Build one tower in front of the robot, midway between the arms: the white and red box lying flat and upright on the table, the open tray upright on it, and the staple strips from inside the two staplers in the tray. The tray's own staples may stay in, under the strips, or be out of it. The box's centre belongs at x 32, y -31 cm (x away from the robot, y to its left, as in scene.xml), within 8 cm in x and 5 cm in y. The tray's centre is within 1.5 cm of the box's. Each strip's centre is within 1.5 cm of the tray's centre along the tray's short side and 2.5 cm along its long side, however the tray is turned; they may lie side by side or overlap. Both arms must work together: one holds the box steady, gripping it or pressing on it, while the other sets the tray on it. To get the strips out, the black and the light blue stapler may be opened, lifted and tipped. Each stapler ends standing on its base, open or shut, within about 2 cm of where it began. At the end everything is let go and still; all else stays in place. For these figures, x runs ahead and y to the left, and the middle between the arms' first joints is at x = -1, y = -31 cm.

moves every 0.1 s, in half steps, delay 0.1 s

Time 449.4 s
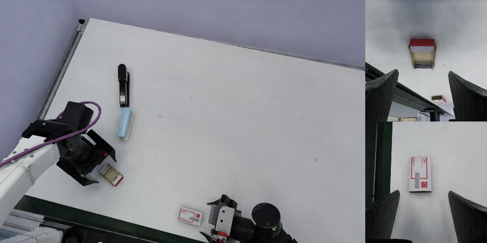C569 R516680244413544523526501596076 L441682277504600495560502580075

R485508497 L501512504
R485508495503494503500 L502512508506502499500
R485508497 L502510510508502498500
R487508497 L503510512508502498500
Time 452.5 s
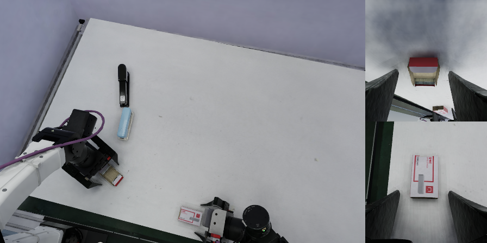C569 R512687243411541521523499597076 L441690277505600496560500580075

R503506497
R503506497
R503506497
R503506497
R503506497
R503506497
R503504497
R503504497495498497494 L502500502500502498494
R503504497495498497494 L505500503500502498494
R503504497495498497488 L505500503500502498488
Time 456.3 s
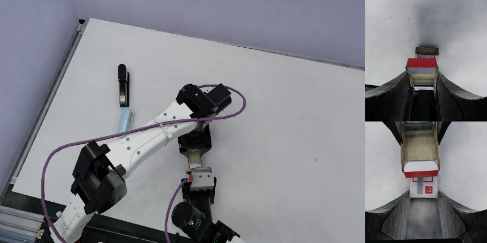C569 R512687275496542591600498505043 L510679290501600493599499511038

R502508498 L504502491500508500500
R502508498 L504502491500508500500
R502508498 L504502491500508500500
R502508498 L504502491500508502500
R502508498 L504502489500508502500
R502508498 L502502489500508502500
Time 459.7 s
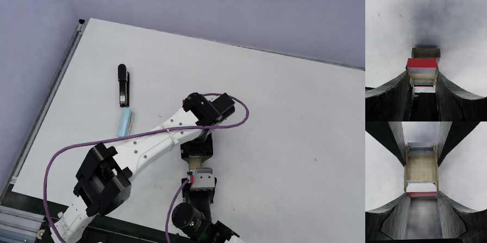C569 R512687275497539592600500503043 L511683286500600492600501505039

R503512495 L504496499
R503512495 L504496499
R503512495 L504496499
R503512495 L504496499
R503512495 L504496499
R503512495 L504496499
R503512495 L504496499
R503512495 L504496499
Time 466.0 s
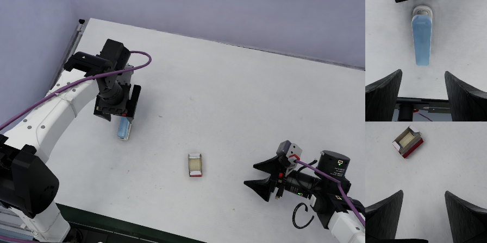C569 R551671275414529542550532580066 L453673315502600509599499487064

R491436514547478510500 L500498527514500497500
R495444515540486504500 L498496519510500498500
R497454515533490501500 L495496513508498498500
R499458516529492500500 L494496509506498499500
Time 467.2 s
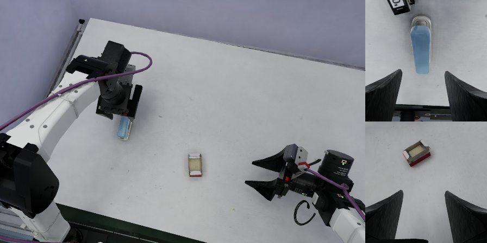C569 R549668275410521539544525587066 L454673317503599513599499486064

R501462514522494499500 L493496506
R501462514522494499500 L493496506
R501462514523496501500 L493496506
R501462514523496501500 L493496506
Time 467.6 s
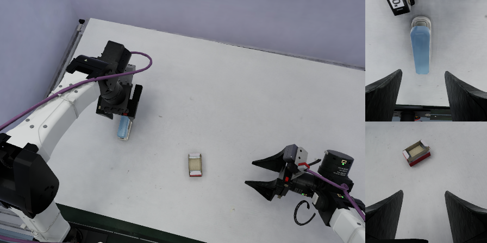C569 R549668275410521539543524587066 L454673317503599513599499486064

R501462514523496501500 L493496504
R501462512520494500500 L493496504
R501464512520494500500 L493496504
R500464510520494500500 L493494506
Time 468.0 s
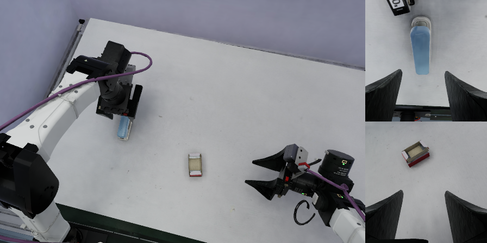C569 R549668275410521539543524587066 L454673317503599513599499486064

R501462514520496500500 L493494506
R501462514521496502500 L493494506
R501462514521496502500 L493494506
R501462514520496500500 L492508502
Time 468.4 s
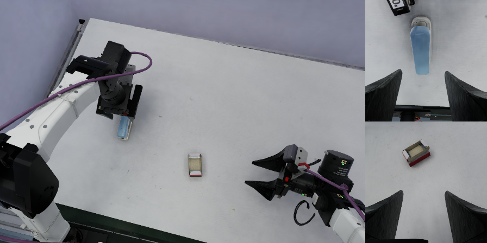C569 R549668275410521539544524587066 L454673317503599513599499486064

R501462512520494500500 L492522500
R501462512520494500500 L493532497
R501462512520494500500 L496534501
R501462514522496499500 L500530508
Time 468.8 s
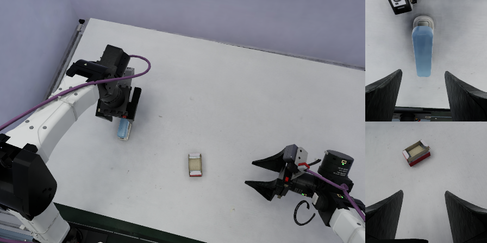C569 R549668275410521539543524587066 L453677316503599513599499487064

R501460516523496501500 L500528510
R501460516523496501500 L501530512
R501460516522496499500 L500534510
R501462514520494500500 L498538509
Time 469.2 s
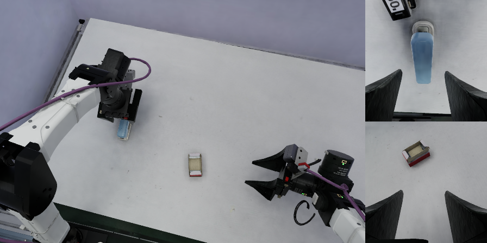C569 R549668276410521539544524587066 L453679317504599515599498486064

R501462512520494500500 L498542509
R501462512520494500500 L497540505
R501462514523496501500 L497534505
R501460516523496501500 L497530503
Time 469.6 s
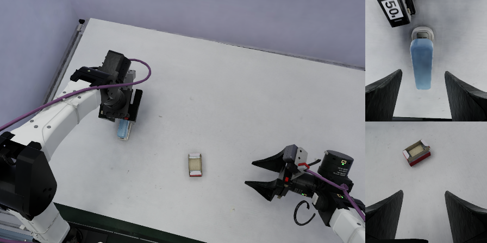C569 R549668275410521539543524587066 L453681318505598518599498486064

R501460516523496501500 L496530499495500503500
R501462514520494500500 L495530497493500504500
R501462512520494500500 L495530497493500504500
R501462512520494500500 L495528497493500504500
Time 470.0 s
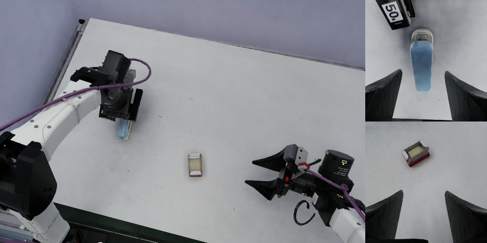C569 R549668275410521539543524587066 L453681319505598518599498486064

R501462514520496500500 L495528497493500504500
R501460516523496501500 L495528497493500504500
R501460516523496501500 L495528497493498504500
R501460516522496499500 L495528497493498504500
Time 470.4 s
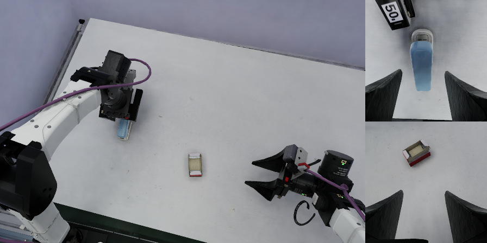C569 R549668275410521539544524587066 L453682319505598518599498486064

R501462514520494500500 L495524497495498503500
R501462512520494500500 L496516499
R501462512520496500500 L498514498
R501460514523496501500 L496514499
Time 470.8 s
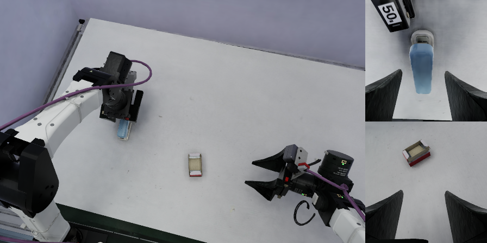C569 R549668275410521539543524587066 L453683319504599516599498486064

R501460516523496501500 L496514499
R501462514522496499500 L495514497
R501462512520494500500 L495514497
R501464512520494500500 L495514497
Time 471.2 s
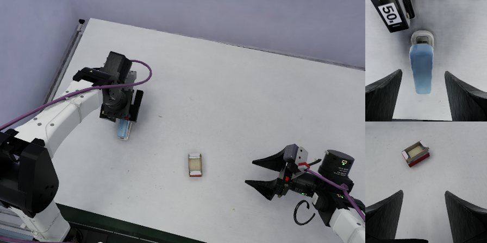C569 R549668276410521539544523587066 L453683319504599516599498486064

R501462512520494500500 L496514499
R501462514520496500500 L496512499
R501462514520496500500 L498512498
R501460514521496502500 L498512498
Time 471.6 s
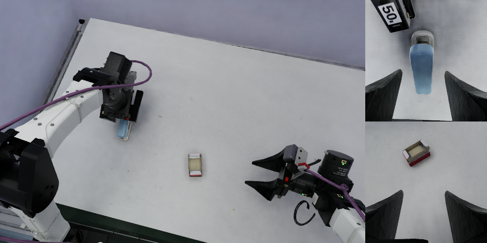C569 R549668275410521539543524587066 L453683319504599516599498486064

R501462514522496499500 L498512498
R501462514522496499500 L498512498
R501462514522494499500 L498512498
R501462514522494499500 L498512498
R501462514522496499500 L498508498
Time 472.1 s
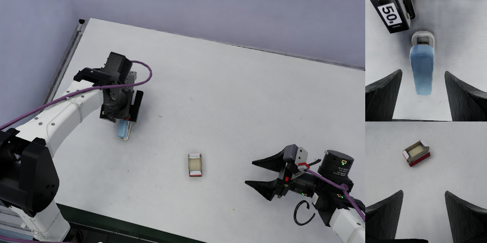C569 R549668275410521539543524587066 L453684319503599516599499486064

R501462514521496502500 L498504498
R501460514521496502500
R501462514520496500500
R501462514520494500500
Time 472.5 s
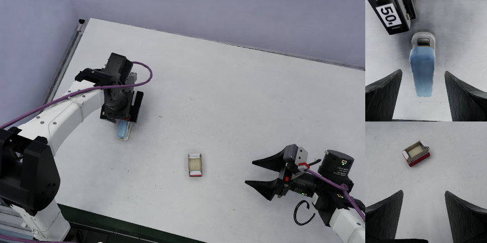C569 R549668275410521539544524587066 L453685318503599515599499486064

R501462512520494500500
R501462514520494500500
R501460514522496499500
R501460516522496499500
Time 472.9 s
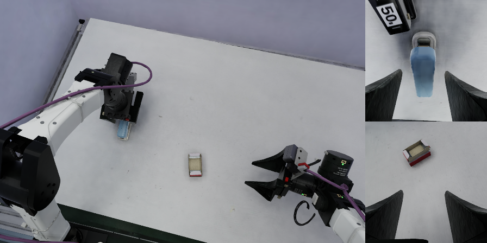C569 R549668275410521539543525587066 L453685318503599515599499486064

R501460516523496501500
R501460516523496501500
R501460516522496499500
R501462514522494499500
R501462514520494500500
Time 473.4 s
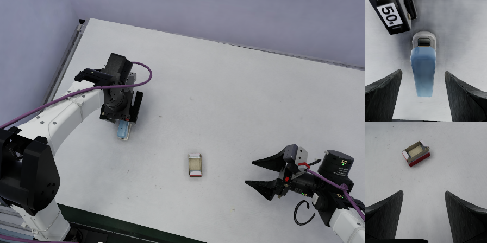C569 R549668275410521539544524587066 L453685318503599515599499486064

R501462514520494500500
R501462514520496500500
R501460516523496501500
R501460516523496501500
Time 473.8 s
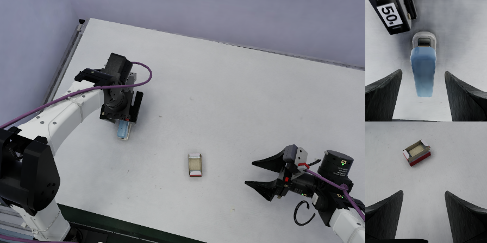C569 R549668275410521539543524587066 L453685318503599515599499486064

R501460516522496499500
R501462514522494499500
R501462512520494500500
R501462512520494500500
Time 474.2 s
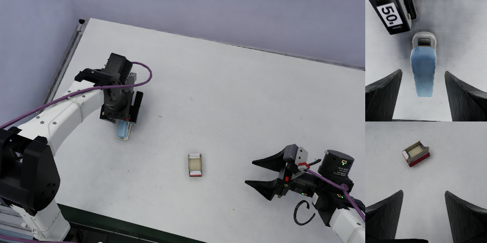C569 R549668275410521539543524587066 L453685318503599515599499486064

R501462514520496500500
R501460516523496501500
R501460516523496501500
R501460516522496499500
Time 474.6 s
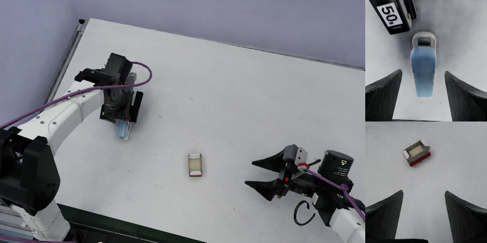C569 R549668275410521539544524587066 L453685318503599515599499486064

R501462514520494500500
R501462512520494500500
R501462512520494500500
R501462514520496500500
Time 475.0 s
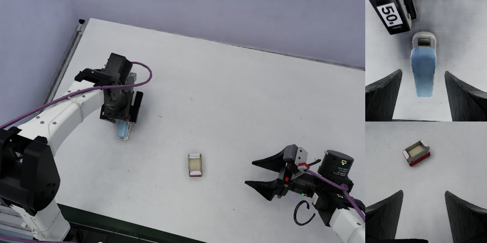C569 R549668275410521539543524587066 L453685318503599515599499486064

R501460516523496501500
R501460516523496501500
R501460516522496499500
R501462514520494500500
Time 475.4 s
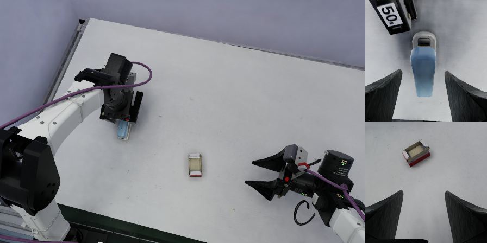C569 R549668275410521539544524587066 L453685318503599515599499486064

R501462512520494500500
R501462512520494500500
R501460514522496499500
R501460516523496501500
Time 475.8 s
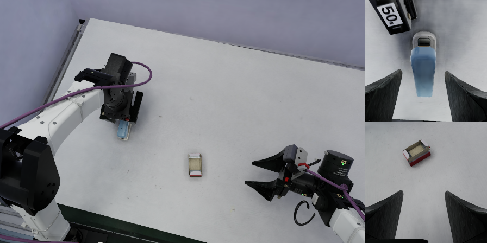C569 R549668275410521539543524587066 L453685318503599515599499486064

R501460516523496501500
R501460516522496499500
R501462514520494500500
R501462514520494500500
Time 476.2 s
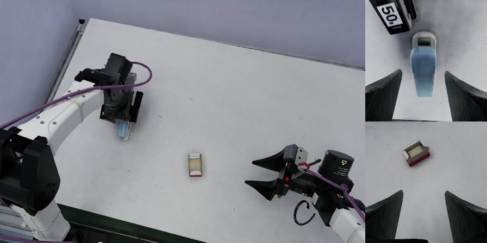C569 R549668275410521539544524587066 L453685318503599515599499486064

R501462514520494500500
R501460516523496501500
R501460516523496501500
R501460516523496501500
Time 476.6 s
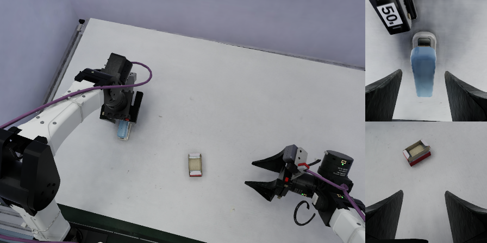C569 R549668275410521539543524587066 L453685318503599515599499486064

R501462514520496500500 L500498500500500500460
R501462512520494500500 L500502500500500500460
R501462512520494500500 L500502500500500500460
R501462512520494500500 L500502500500500500472
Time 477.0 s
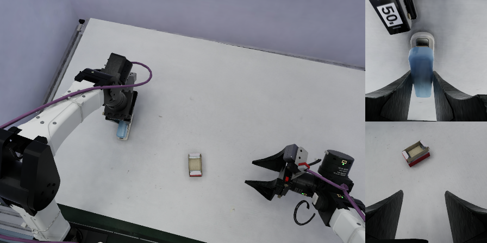C569 R549668275410521539543524587066 L453685318503599515599499487028

R501460514522496499500 L500502500500502500472
R501460516523496501500 L500502500500500500472
R501460516523496501500 L500510502
R501460516522496499500 L500512502
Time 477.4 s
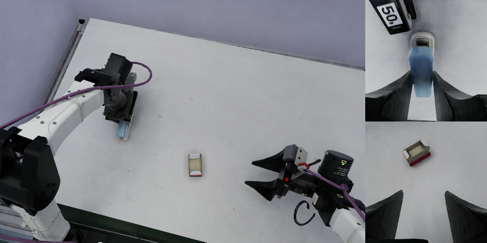C569 R549668275410521539543524587066 L453685318503599515599499487028

R501462514520494500500 L500514502
R501462512520494500500 L500514502
R501462512520496500500 L500514502
R501460514522496499500 L500514502
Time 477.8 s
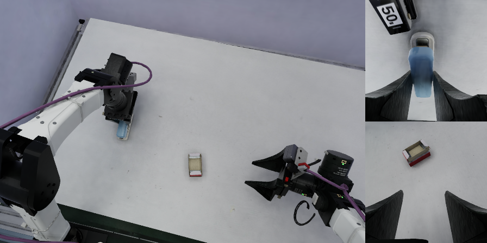C569 R549668275410521539543524587066 L453685318503599515599499487028

R501460516523496501500 L501514506
R501460516522496499500 L502514510
R501460516522496499500 L502512510506502499490
R501462514520494500500 L502510510512502497490
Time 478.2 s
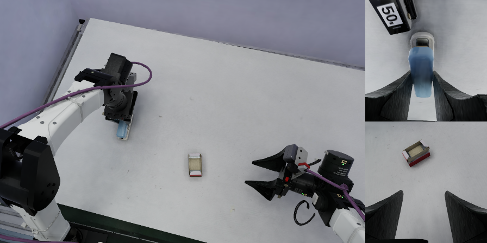C569 R549668275410521539543524587066 L453685318503599515599499487028

R501462514520494500500 L502504510524500497490
R501462514520496500500 L502500510534500495490
R501460516522496499500 L502496510540500496490
R501460516523496501500 L502496510542500497490
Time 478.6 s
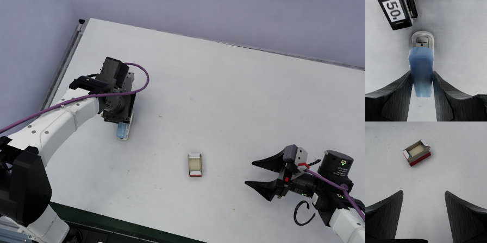C569 R549668275410521539543524587066 L452683318507596528599497487028

R501460516522496499500 L502496510543502499490
R501460516522496499500 L504496509543502499490
R501462514522494499500 L504496509543502499490
R501462514522496499500 L504496509545500499490
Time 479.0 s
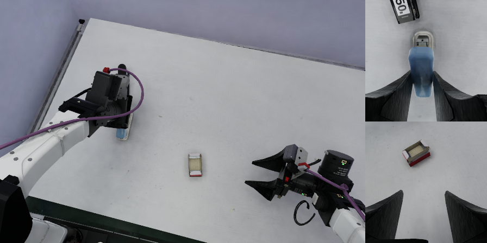C569 R549668275410521539543524587066 L452681318509588547599497486028

R501462514520496500500 L504496509545500499490
R501462514520496500500 L504496509545500499490
R501462514520496500500 L504496509545500499490
R501462514520496500500 L504494507545500499490
